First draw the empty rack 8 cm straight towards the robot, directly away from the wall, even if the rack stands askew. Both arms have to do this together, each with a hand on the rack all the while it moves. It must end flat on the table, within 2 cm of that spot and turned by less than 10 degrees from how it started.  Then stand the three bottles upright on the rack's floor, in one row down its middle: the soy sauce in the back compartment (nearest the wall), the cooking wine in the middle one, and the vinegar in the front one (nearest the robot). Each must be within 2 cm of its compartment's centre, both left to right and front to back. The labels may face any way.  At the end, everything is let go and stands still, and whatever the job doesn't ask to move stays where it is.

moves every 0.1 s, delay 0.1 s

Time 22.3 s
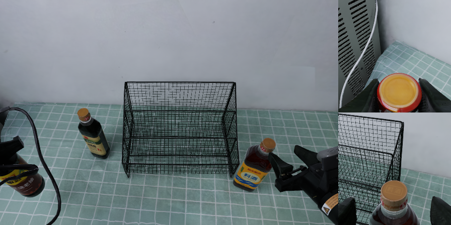C552 R565628318473541587595499530062 L409605317448545572581501558029

hold
hold
hold
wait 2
L506496504500503500490
L512493507500506500490
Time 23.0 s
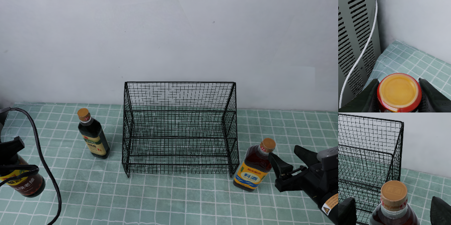C552 R565628318473541587595499530062 L409606317448546572581501558029

L523488514500512500490
L531483519501515500490
L527486517500513500490
L529487519500513499490
L530488521499514499490
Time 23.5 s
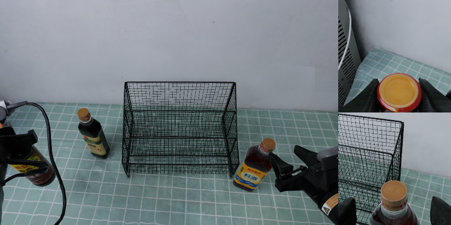C552 R565628318473541587595499530062 L420600322460543581590501544029

L530489521498514499490
L531487521499514499490
L534486522499515500490
L535486522499515500490
L536486523500515500490
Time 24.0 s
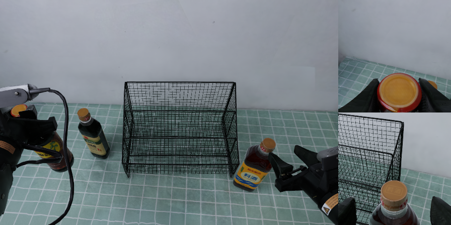C552 R565628318473541587595499530062 L433595329476542587597501526029

L537487524500515499490
L537488524500515499490
L539488524500514499490
L540488524500514500490
L539487524501513500490
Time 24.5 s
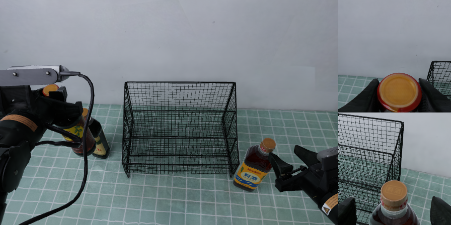C552 R565628318473541587595499530062 L449590337494542591600501506029

L538488524501513500490
L539489524501512500490
L539489524502512499490
L540489523502512499490
L541489523502512499490
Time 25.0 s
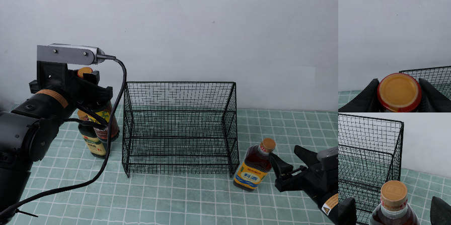C552 R565628318473541587595499530062 L464587346509542590599502489029

L541489523502511499490
L541489522503511498490
L541490522503511498490
L540490521503510498490
L541491522503510498490
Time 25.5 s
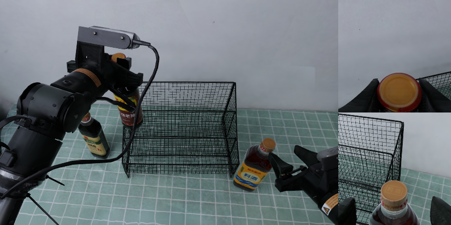C552 R565628318473541587595499530062 L481586354522542588597501475029

L541491522503509498490
L540490521503509498490
L540489521503509498490
L539489520503509498490
L535489518503508498490
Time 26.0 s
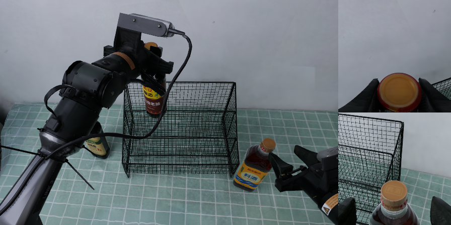C552 R565628318473541587595499530062 L497586364532541586594502465029

L525490511502506498490
L519492509502505498490
L515492508501504499490
L514491508502504499490
L513490506502503498490
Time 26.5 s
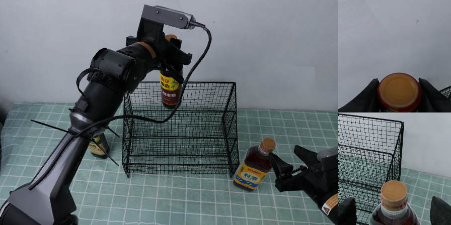C552 R565628318473541587595499530062 L507587371537540584591502459029

L511490503502503498490
L509489501501503498490
L508488499501503498490
L507488499501503498490
L507488499502503498490
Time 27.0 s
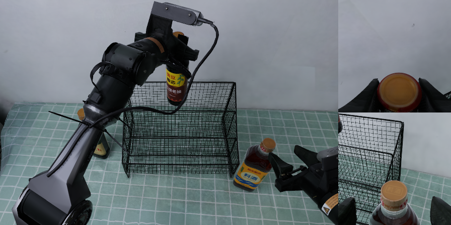C552 R565628318473541587595499530062 L511588375538540583590502457029

L507489498502503498490
L505488496502503498490
L503488494502502498490
L502487493502502498490
L501486493502502497490
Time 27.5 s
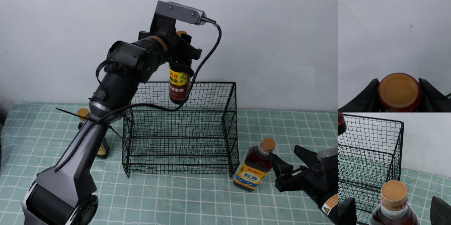C552 R565628318473541587595499530062 L513589377539540583590502456029

L501486493502502498490
L500486493502502498490
L500487494502501498490
L499490495
L499493496
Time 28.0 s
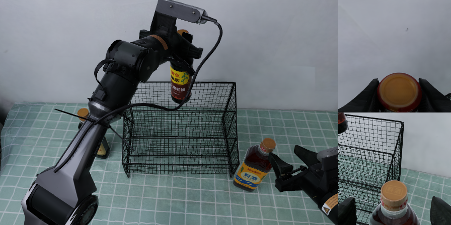C552 R565628318473541587595499530062 L514587376541539583589501455029

L498494496
L499495498
L500498499
hold
L500502501
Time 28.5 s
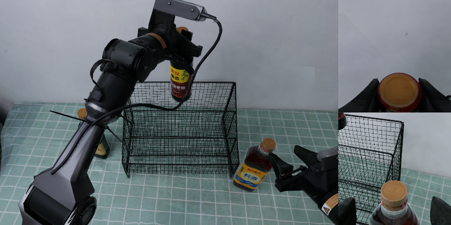C552 R565628318473541587595499530062 L513585375541538583589501455029

L500502501
L500504506498500501490
L500507512497500501490
L501513513497500502490
L502520513496500502490
L501527512496500503490
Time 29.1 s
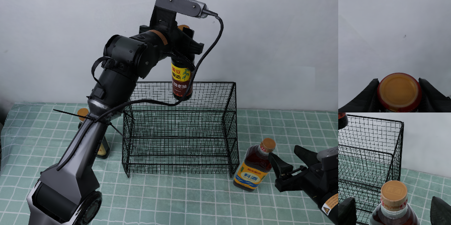C552 R565628318473541587595499530062 L514585376542538582589501454029

L501529512495499502490
L502533512495499502490
L502533513495499502490
L502540511497499502490
L501546509
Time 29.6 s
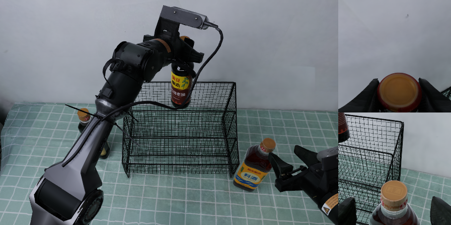C552 R565628318473541587595499530062 L515595379540544580589501454029

L501550506
L500535503
L500530501
L500528500501500499490
L500529499
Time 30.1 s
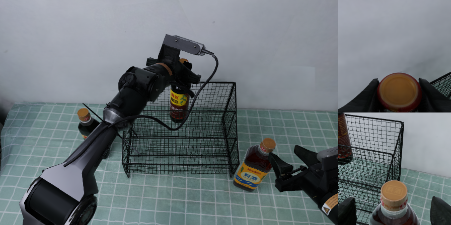C552 R565628318473541587595499530062 L515614381539548579589502455029

L500525500
L500524500
L500521500
L500518499
L500515499
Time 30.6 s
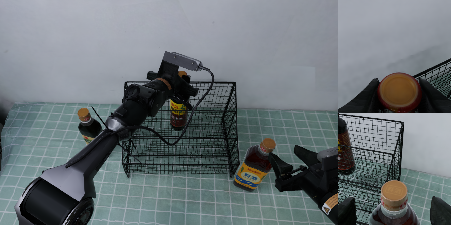C552 R565628318473541587595499530062 L515625380539548579589501455029

L500513499
L500510500
L501508500
L501508500
L501509499
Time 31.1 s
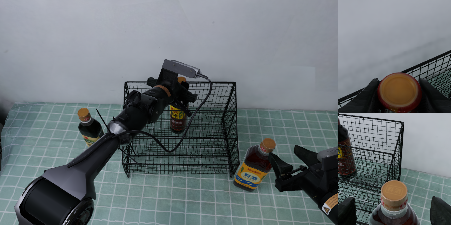C552 R565628318473541587595499530062 L515630380539547579589501455029

L501510499499501500490
L501510499
L500509499
L500509499
L499510499
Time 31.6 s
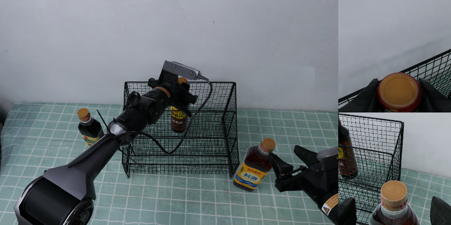C552 R565628318473541587595499530062 L516630380540546579589501454029

L499510499
L499509499
L500509499
L500509499
L500508499
R498507505497500499500 L499508499498499501526
R497515510494500499500 L499508500498499501526
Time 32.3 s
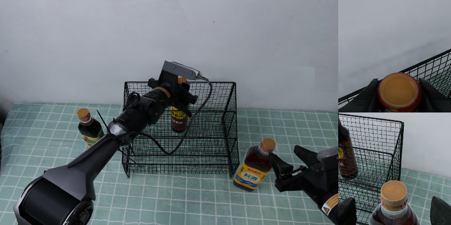C552 R565628318473541587595499530062 L515630380541545579589501454031

R494522518492500498500 L494504490498500501527
R492527524491500497500 L490517480494501504510
R490521527493500498490 L483524470492504505510
R491515528496500498490 L478524465493507504507
R492510526497500499494 L476523466494508504500
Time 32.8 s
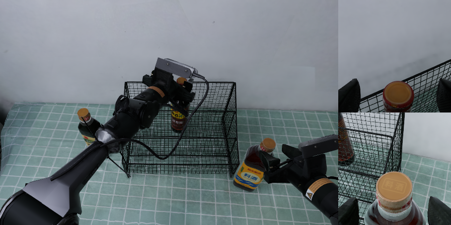C552 R563638325475552581595500530055 L512620374543537582589501454064

R494504518 L473523467494509503500
R497499510 L473523467494510502500
R498498505 L476524467494511502500
R499498503 L479524466493511501500
R499498503 L479522465493510500500
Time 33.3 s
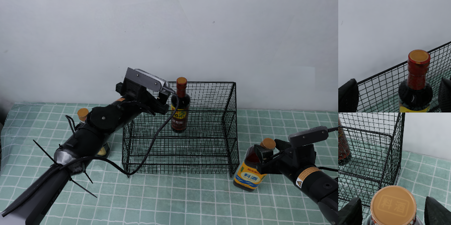C552 R562641330475555580595500530052 L496618363546535582586504450066

R498498503 L480521466493509500500
R499498503 L480520465493507500500
R499499502 L481520465492506500500
L483520467492506499500
L491522475492506499500
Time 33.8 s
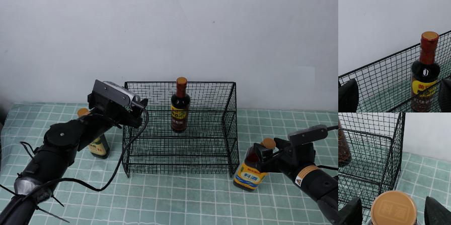C552 R561640331475554580595500530052 L481615353545534582587505451066

L495523479491506499500
L496523480491506500500
L496523481492505500500
L499524482491505499500
L501524485491506499500
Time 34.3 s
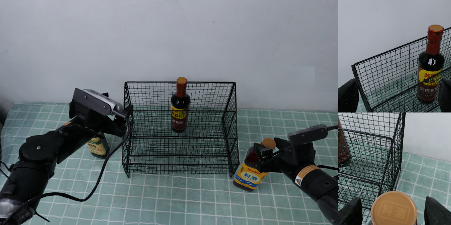C552 R561640331475554580595500530052 L474614347543534584588505453066

L503524487491506498500
L504524487491506498500
L504524488491506498500
L504524488491506498500
L505524489491506498500
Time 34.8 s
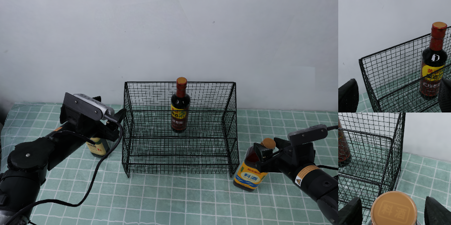C552 R561640331475554580595500530052 L470614344542534584589505454066

L508525490491506499500
L510524492491507499500
L511525493491507498500
L511525494491507498500
L511524494491507498500
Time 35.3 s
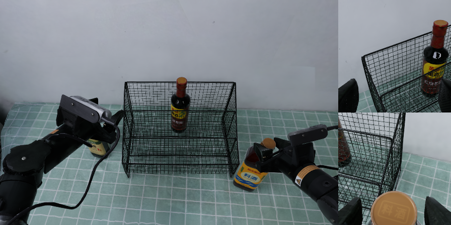C552 R561640331475554580595500530052 L469614343541534585589506455066

L511524494491507498500
L509521496492506498500
L506516498494504499500
L503510499496502499500
L502504500
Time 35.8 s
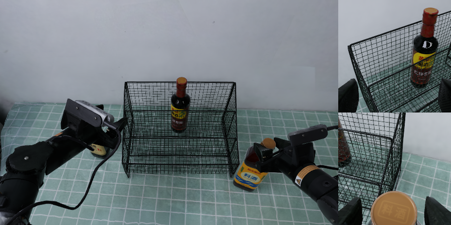C552 R561640331475554580595500530052 L471619341546539580586502450066

hold
hold
hold
hold
hold
R500500500500500500460
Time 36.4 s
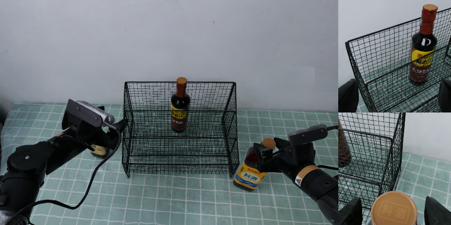C552 R561640331475554580595500530052 L471620341546540579586500450066

R500500500500500500460
R500500500500500500463
R500500500500500500466
R500500500500500500466
R500500500500500500466
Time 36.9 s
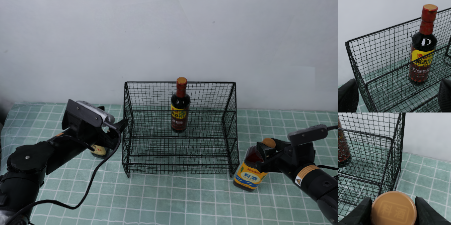C552 R561640331475554580595500530035 L471620341546540579586500450066

R500489500
R501478500
R502460499
R503441500
R503424502506499502490
R500428505512499503490
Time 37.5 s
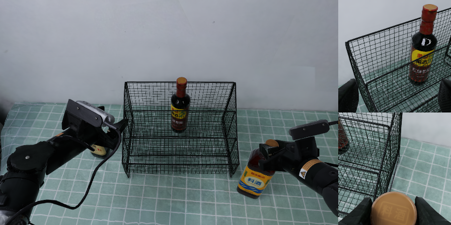C552 R563638329478565573596501529035 L471620341546540579586500450066

R499420507515499504490
R501416506514499504490
R502429503512499503490
R503425502512499503490
R503421502512500503490
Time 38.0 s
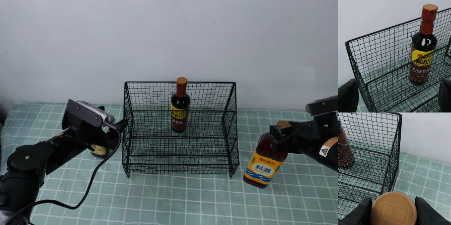C552 R563619330477564574596501530035 L471620341546540579586500450066

R505413501512500503490
R504426500513500504490
R503444499513499504490
R501462499512499503490
R500470499510500502490
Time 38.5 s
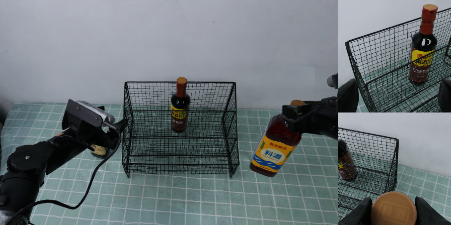C552 R565603331476563574596501530035 L471620341546540579586500450066

R500469499511500502490
R500466499512500503490
R501468500512500503490
R501474499510500503490
R500483499506500502490
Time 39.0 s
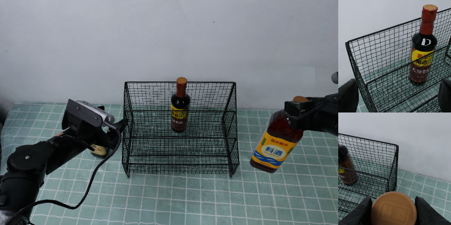C552 R565599332476559577595500530035 L471620341546540579586500450066

R500493499
hold
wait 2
R491500502500498500490
R483499504500495500490
R471497508500492500490
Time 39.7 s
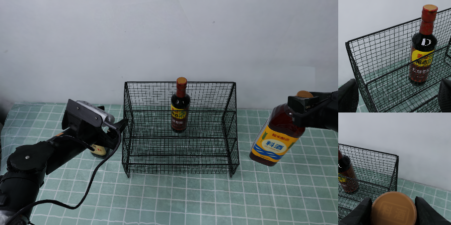C552 R564596331474555579595500531035 L471620341546540579586500450066

R462496512501490500490
R465498511500491500490
R463498511500491500490
R461497512501491500490
R461496511501491501490
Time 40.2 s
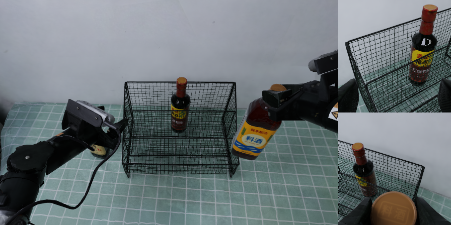C552 R550595335464555575590500543035 L471620341546540579586500450066

R459496512501491501490
R458496513501492501490
R460496512501492501490
R459496512501493501490
R459496513501493501490
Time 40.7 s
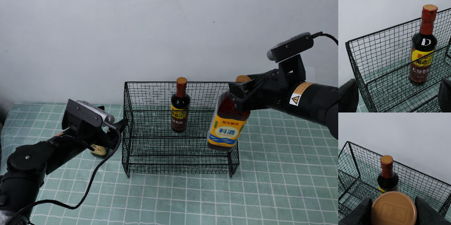C552 R534594340455555571584500554035 L471620341546540579586500450066

R461495512501494501490
R461497513501494501490
R463498513501495501490
R466499512501496500490
R477499508
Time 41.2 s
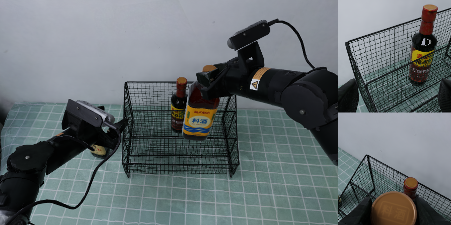C552 R517594347448553567579500561035 L471620341546540579586500450066

R484500509500498500490
R489500510
R491499510
R492498508
R494498506501499500490
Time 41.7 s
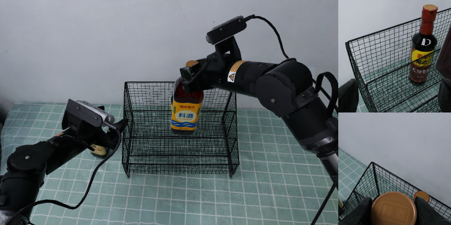C552 R510595353447553566578500563035 L471620341546540579586500450066

R495497505
R496497504
R495496504
R495496503500498501490
R497496501
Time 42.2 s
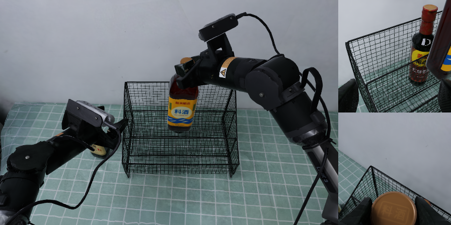C552 R507597356446553566577500563035 L471620341546540579586500450066

R499496498
R501495497
R503494497
R503494497
R503494497
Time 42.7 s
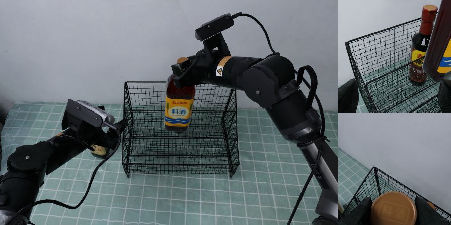C552 R505597356445553565576500565035 L471620341546540579586500450066

R503494498
R503494498
R502495499
R502497499
R501498499
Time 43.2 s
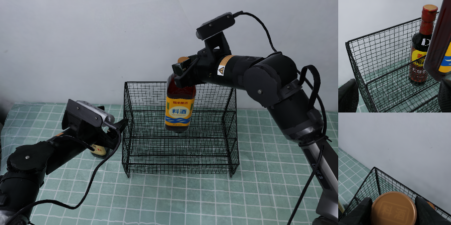C552 R506596356445553565576500565035 L471620341546540579586500450066

hold
hold
hold
R499502501
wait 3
R501504507499500498490 L490505501499498501500
R502506513497501496490 L481508503497495501500
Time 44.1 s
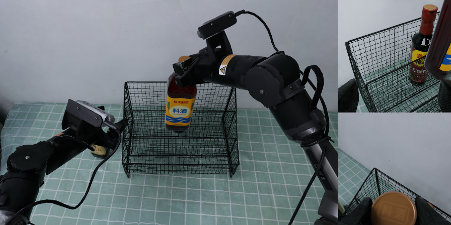C552 R506595356445552565576500565035 L471620341546540579586500450066

R502512512497501496490 L470514504495493502500
R502518507497500497490 L463518505494491503500
R502518505 L467517504494493502500
R500517504 L467518504494493502500
R499512502 L465518504494493502500
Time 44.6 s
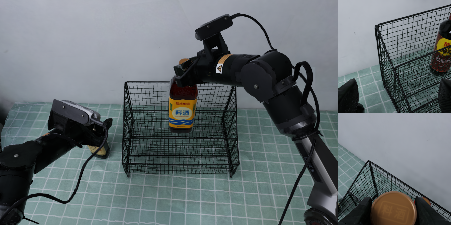C552 R507601359447557563576500564035 L459624344536546581591501459066

R499507500 L466516504494493502500
R499509500501500500490 L465516505494493503500
R499512500 L463517505494494503500
R499513500 L466516504495494502500
R498523500 L479510502497497501500
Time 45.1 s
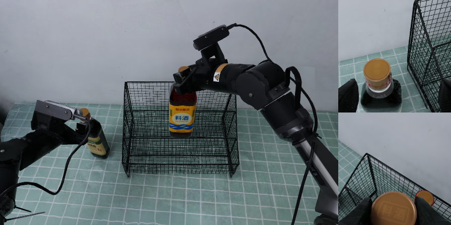C552 R507607360447558562577500564035 L444631347526553581595500469066

R498532499 L491504500
R498537499 L498501500
R498529499
R497523499
R497516498501499500490
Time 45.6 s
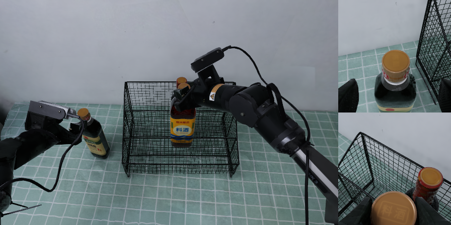C552 R507622360449559562577500564035 L440633348524555580596500471066

R498512498
R498510498
R498509498
R498507497
R498506497
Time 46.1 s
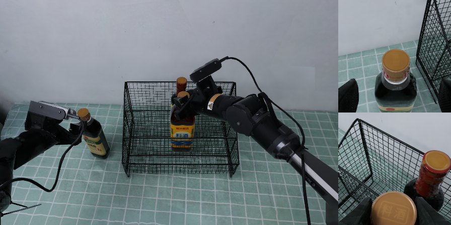C552 R507629359449559562577500564035 L440633347524555580596501471066

R498504498
R497506498
R498509498
R498509498
R497508499
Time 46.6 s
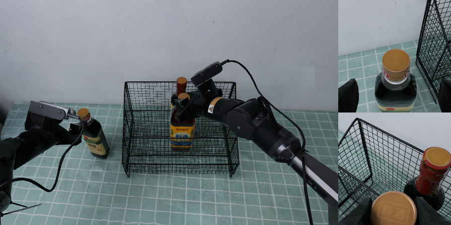C552 R508630359448557563577500564035 L440633347524555580596501471066

R497508499
R497508499
R498508499
R498508499
R498508499
R498508499
R498507499
R499507499498500499520 L501505505
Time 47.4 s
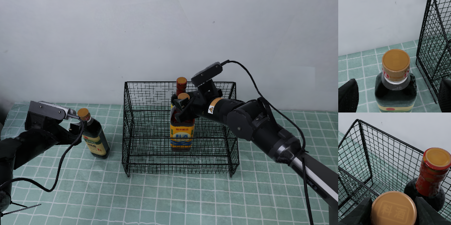C552 R507630359448556564577500564035 L440633347524555580596501471066

R499507499498500499520 L502511510
R506503490498499499523 L504516518500500500496
R516512479494499496508 L506519525
R526518472493497495509 L506517526500498500488
R532520470494496496506 L505512526501498500489
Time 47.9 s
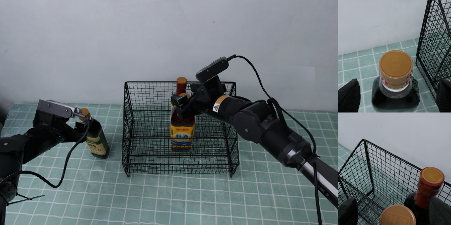C552 R508622356444549567576499565061 L442639353526556579595500469061

R534520471495494497500 L505507524501498500494
R537522474495496497500 L503502516
R539523474495497498500 L502500509
R539524474494498498500 L501498504
R539523474494498499500 L501498503
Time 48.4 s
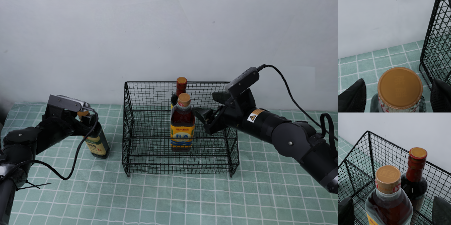C552 R522619346441545567574497567065 L444642359525557579595500470053

R537523474494499499500 L501498502
R536524472494498499500 L501498502
R534525471493499500500
R533524471493499500500
R530524472493499501500
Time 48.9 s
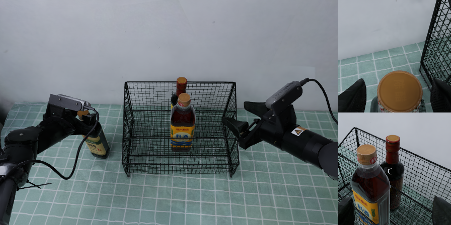C552 R540617337444540572578496563065 L444642360524556579596501470053

R518524478493498500500
R513523480492498500500
R510523481492498500500
R510523482491498501500
R507524483491497501500
